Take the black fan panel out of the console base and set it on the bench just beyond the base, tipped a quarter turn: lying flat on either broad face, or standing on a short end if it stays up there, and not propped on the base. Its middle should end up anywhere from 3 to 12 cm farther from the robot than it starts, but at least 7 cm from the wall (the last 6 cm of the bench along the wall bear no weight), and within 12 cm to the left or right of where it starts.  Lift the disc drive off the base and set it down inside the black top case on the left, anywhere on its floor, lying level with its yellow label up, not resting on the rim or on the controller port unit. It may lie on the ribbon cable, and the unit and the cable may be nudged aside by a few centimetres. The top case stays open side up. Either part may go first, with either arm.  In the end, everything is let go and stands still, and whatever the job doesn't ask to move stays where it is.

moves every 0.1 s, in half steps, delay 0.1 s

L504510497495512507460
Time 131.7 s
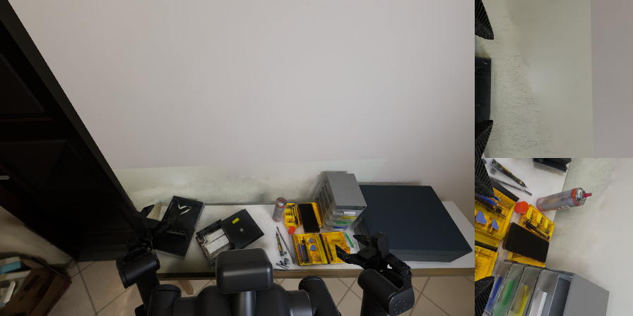C548 R611740348466558574591501541095e602751251 L416741392523527593597500477095e429768275

L505518495488526514460
L501524494484528518460
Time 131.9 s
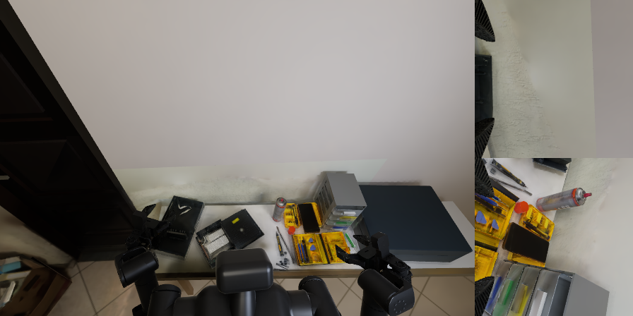C548 R611740348466558574591501541095e602751251 L417741392526529592596501473091e427768274

L499524496486528518460
L503526496486530518460
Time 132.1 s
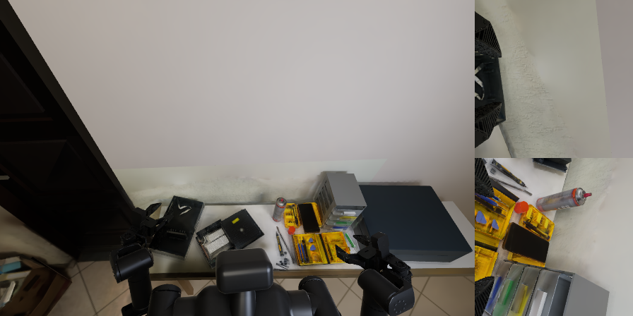C548 R611740348466558574591501541095e602751251 L417744391535537586591506460054e416764274

L501528494484528518460
L503526494484528516464
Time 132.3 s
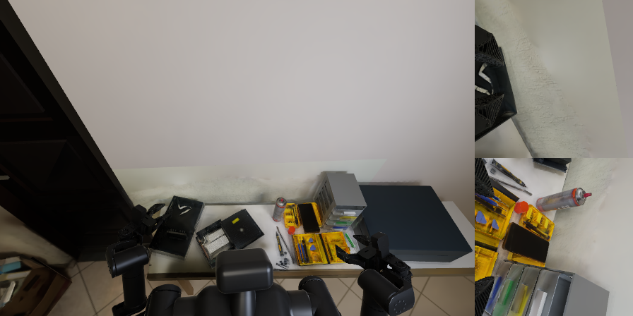C548 R611740348466558574591501541095e602751251 L418747390542544580586510450030e409760274

L505524493486530516478
L503524496486530518492
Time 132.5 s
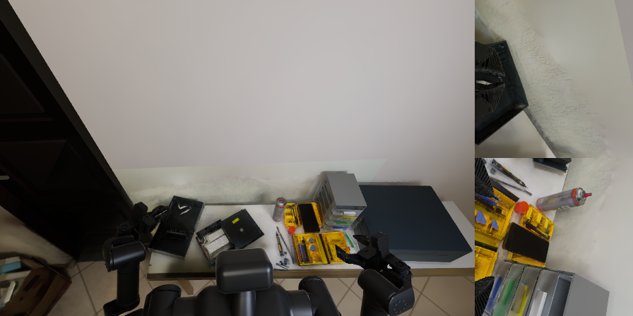C548 R611740348466558574591501541095e602751251 L419749389547550572579512440004e402755274

L501524496486528518500
L503524496486528516500
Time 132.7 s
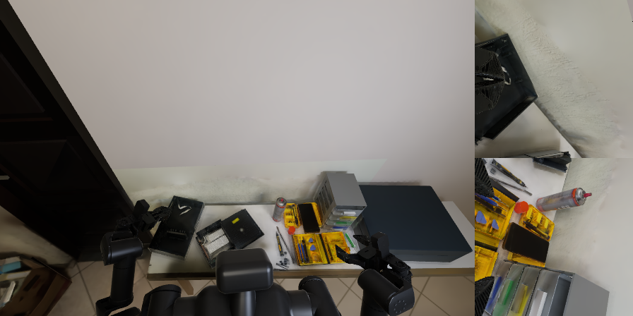C548 R611740348466558574591501541095e602751251 L419752388551557564571513431000e396750275

L503524496486528516500
L503522496486530518500
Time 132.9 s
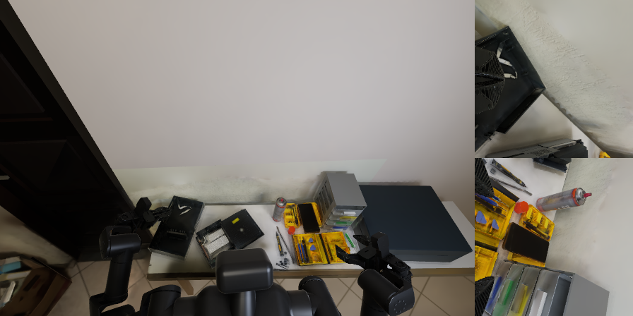C548 R611740348466558574591501541095e602751251 L420754388554563556563514423000e392746277

L503522496484530518500
L501522496484528518500
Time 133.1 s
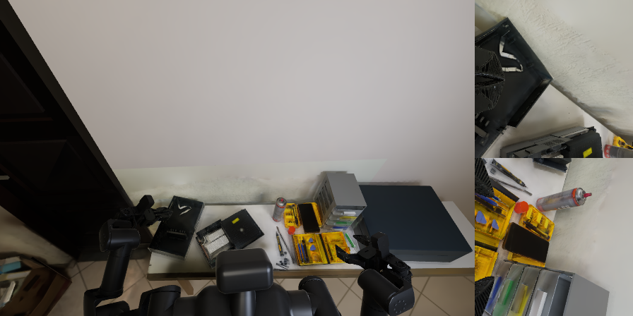C548 R611740348466558574591501541095e602751251 L420757387556569546553513416000e388740280

L503520496486528516500
L503520496488528516500
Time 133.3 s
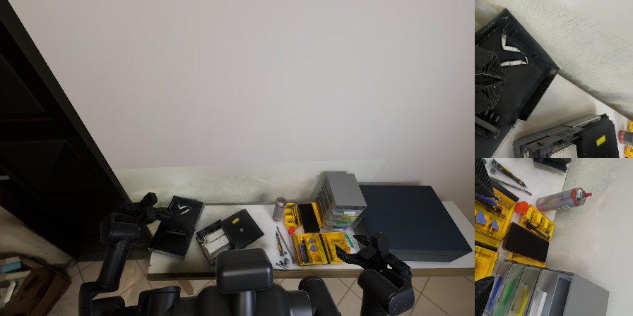C548 R611740348466558574591501541095e602751251 L421759386555575536543511410000e385735284

L503522496488528516500
L501524496488528516500e487454538
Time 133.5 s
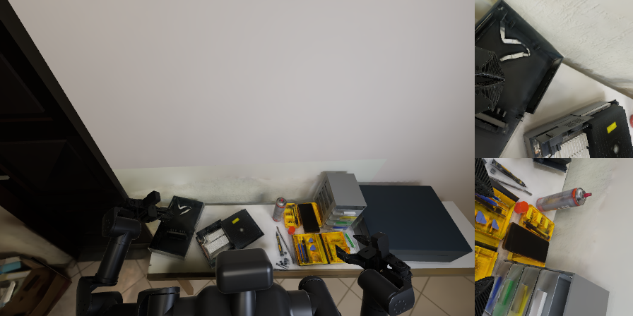C548 R611740348466558574591501541095e602751251 L422761385555579527533509406000e383731287

L502524498488526516500e489458538
L500528498488522516500
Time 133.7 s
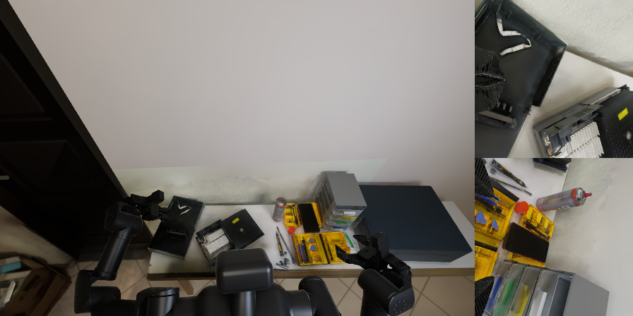C548 R611740348466558574591501541095e602751251 L422764385553583517522506403000e382728291

L504530497490522513500
L508538497493518509500
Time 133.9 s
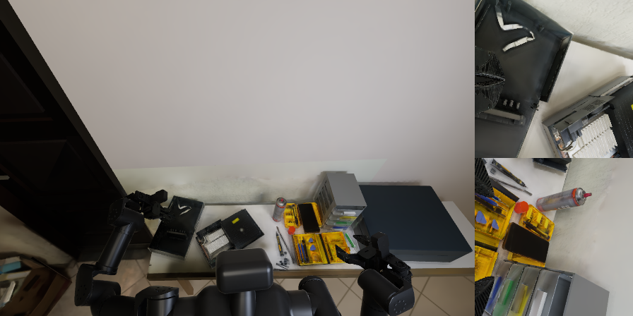C548 R611740348466558574591501541095e602751251 L422767384549587509514503401000e383726294

L510544497495514507500e502490516
L509554493495506505500e496490503
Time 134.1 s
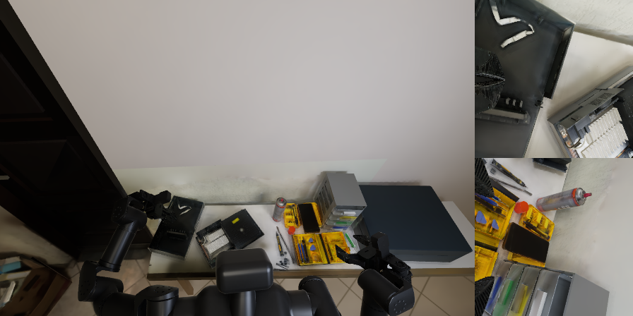C548 R611740348466558574591501541095e602751251 L423771384547588505508501400000e384726297

L505558491
L502540484
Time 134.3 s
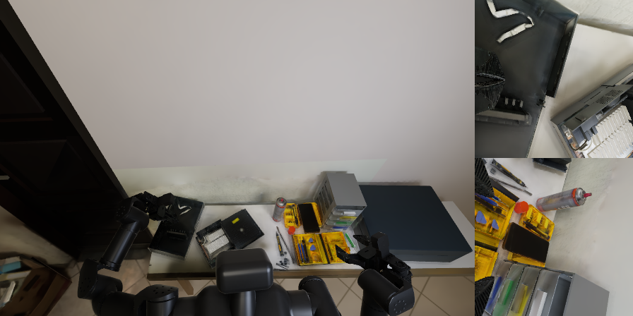C548 R611740348466558574591501541095e602751251 L424777384545589503506501400000e383725297

L499522474
L494508473
